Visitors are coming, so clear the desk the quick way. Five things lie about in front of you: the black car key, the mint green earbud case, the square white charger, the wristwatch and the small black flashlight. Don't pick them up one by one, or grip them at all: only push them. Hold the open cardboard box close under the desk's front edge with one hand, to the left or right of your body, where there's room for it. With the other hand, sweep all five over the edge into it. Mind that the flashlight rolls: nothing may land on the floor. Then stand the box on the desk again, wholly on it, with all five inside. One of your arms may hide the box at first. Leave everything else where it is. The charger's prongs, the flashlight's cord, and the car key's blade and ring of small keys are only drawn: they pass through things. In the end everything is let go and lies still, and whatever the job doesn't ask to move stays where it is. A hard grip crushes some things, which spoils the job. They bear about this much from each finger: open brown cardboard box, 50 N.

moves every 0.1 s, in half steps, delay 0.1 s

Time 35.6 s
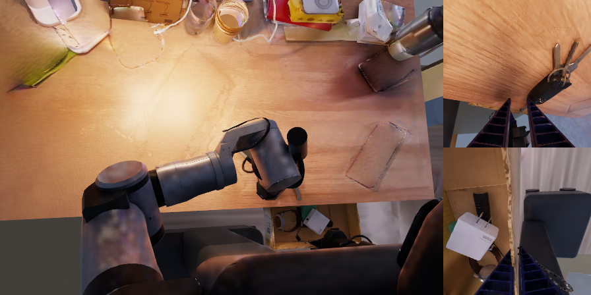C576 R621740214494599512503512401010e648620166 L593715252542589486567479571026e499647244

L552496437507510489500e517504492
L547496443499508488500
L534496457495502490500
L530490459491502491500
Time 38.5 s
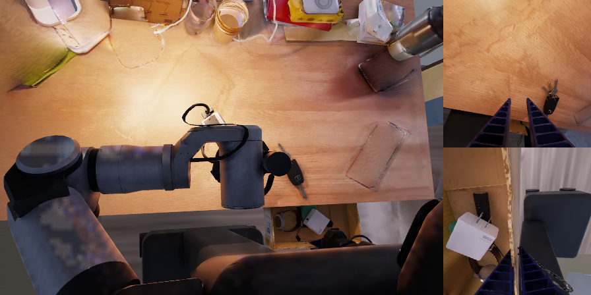C576 R621740214494599512503512401010e648620166 L561699269526595516579470553026e477636252

L620534519504520480487e572532493
L620534521504518482487e575530489
L596532515503512484486
L568530514503508488493
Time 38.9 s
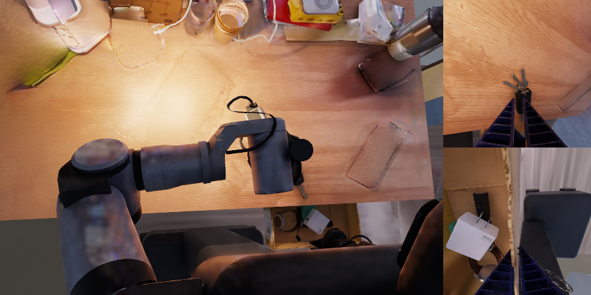C576 R621740214494599512503512401010e648620166 L589706273543589514580455539010e492641251

L533540509501504494500
L512548503
L496544500
L498534498
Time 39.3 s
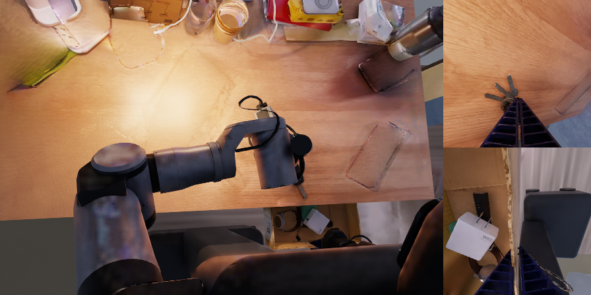C576 R621740214494599512503512401010e648620166 L593712275546588514579452537005e497643250

L508518481
L515508463
L526502437498502500500
L531502425e522512482
